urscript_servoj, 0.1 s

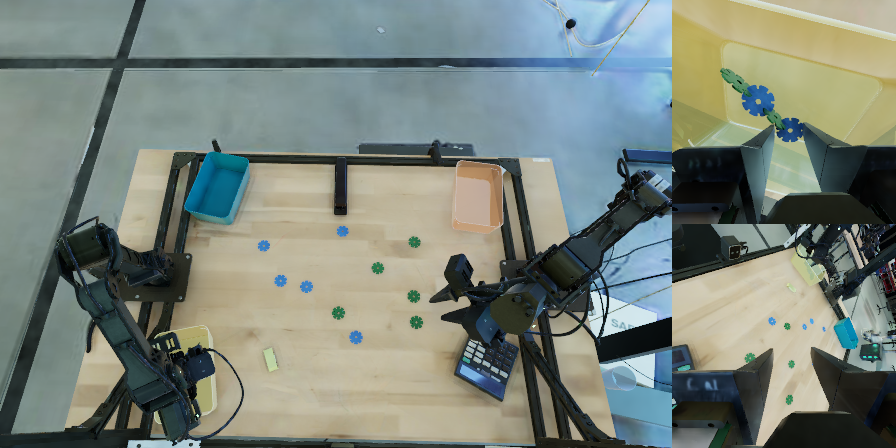R joints 39 62 53 -42 27 -25, -112 -187 229, 2 71 -70, 60 55 58, 42. L joints -63 102 56 -52 7 -88, -243 371 35, 7 19 -98, -90 -41 -14, 32. Camera -305 16 1027, 42 1 -91, 2 -100 0
servoj([0.6858, 1.0820, 0.9252, -0.7382, 0.4774, -0.4304]) # right
rq_move(120) # right
servoj([-1.0955, 1.7845, 0.9801, -0.9098, 0.1247, -1.5395]) # left
rq_move(154) # left

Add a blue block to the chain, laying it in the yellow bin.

servoj([-1.0936, 1.7896, 0.9880, -0.9181, 0.1273, -1.5370]) # left
rq_move(106) # left
